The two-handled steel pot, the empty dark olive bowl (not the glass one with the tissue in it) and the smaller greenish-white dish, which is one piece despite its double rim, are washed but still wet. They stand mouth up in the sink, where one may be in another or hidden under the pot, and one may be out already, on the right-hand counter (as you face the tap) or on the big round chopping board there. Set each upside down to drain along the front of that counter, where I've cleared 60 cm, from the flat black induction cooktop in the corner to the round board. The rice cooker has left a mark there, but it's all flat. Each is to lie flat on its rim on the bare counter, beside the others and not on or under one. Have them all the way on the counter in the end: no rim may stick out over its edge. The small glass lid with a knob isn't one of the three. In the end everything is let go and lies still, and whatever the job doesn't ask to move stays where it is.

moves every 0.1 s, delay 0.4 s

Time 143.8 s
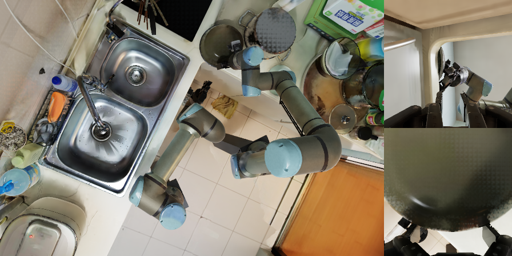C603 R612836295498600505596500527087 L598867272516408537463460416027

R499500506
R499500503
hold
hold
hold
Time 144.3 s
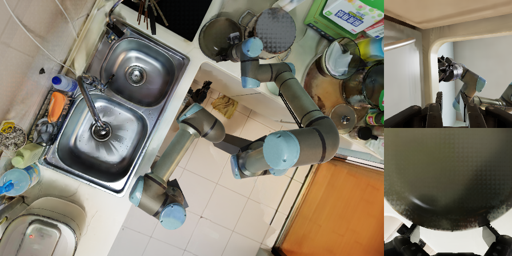C603 R611836303498600505596500527087 L598867272516408537463460416027

hold
R501495494
R503490489
R505479483
R506472483
R505461483
R504454486
R503449490
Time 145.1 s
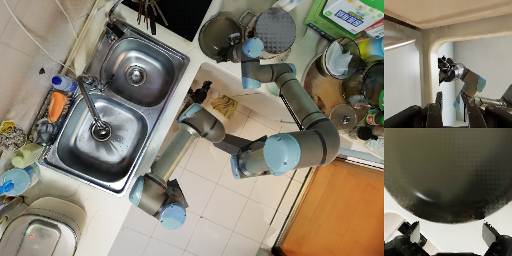C603 R611834300498600505596500527087 L598867272516408537463460416027

R502447494
R501453497
R501458498
R501468499
R501473500
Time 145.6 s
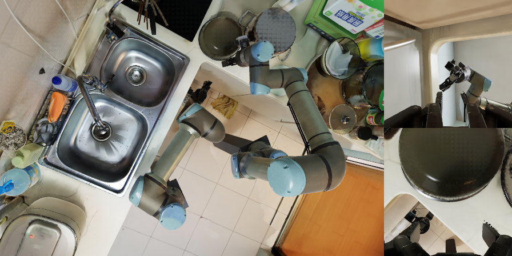C603 R613815294499600505596500527087 L598867272516408537463460416027

R500486500
R500493501
hold
hold
hold
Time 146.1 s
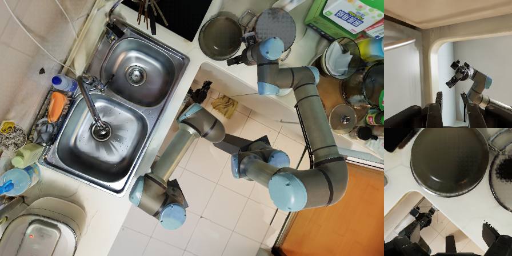C603 R613800293499600505596500527087 L598867272516408537463460416027

hold
hold
hold
hold
hold
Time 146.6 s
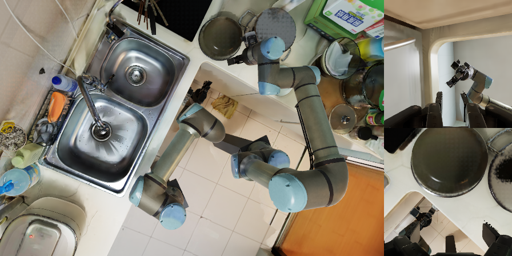C603 R613799293499600505596500527087 L598867272516408537463460416027

hold
hold
hold
hold
hold
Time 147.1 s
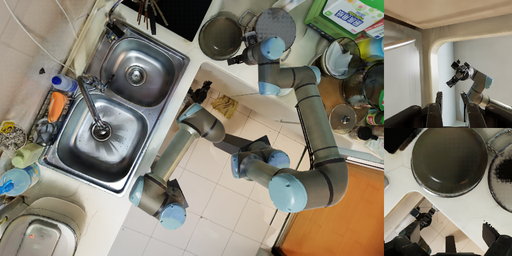C603 R613799293498600505596500527087 L598867272516408537463460416027

done
